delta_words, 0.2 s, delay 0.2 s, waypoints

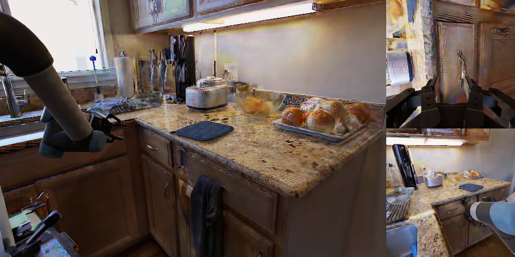R -327 321 951, 73 47 51, -38 88 -26, 41. Camera 316, -1 31 95, 100 4 0

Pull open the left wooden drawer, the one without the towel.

R right 25 down 89 away 63 tipaway 7 tipright 10 close 1
